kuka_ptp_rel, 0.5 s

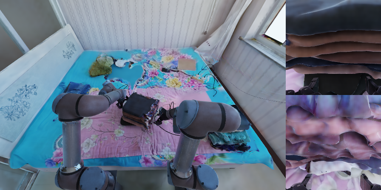R joints 81 -72 138 -170 -54 113, 477 -87 39, 28 55 -79, 89 -45 0, 88. L joints 81 -51 86 -111 -126 -67, 622 187 51, -28 -55 -79, -90 44 0, 88. Camera -113 25 985, 69 0 -72, -2 -100 -2

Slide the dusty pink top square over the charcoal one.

R: PTP_REL {A1 1.66, A2 0.60, A3 -1.16, A4 -0.66, A5 -0.38, A6 2.06}
L: PTP_REL {A1 -0.99, A2 -0.68, A3 1.02, A4 -1.01, A5 -0.23, A6 -1.15}
